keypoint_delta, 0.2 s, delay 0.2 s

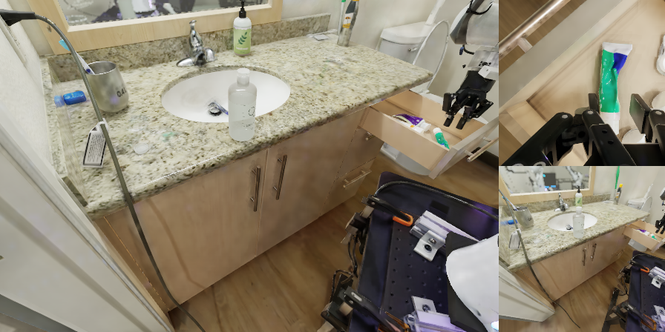R 691 442 662, -14 94 -32, -98 -9 18, 38. Camera 366, 2 71 71, 100 -3 0

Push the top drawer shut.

R511403388524512582534517535
